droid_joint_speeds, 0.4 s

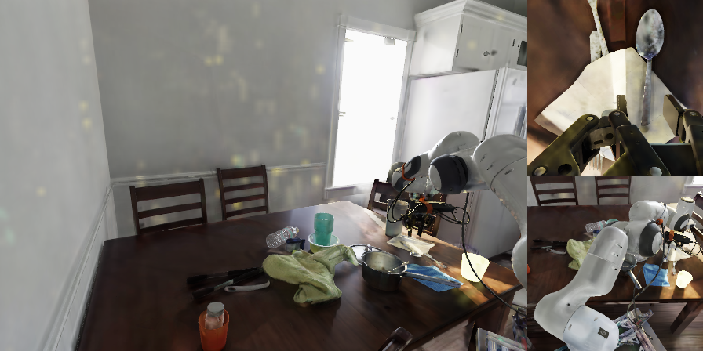R joints -54 62 -18 -61 18 123 -19, 714 322 85, 5 -1 -100, -60 80 -4, 41. Camera -560 196 592, 76 60 -23, 62 -78 2

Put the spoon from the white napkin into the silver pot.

[0.01, 0.00, -0.03, 0.00, 0.03, -0.02, -0.01, 0.54]
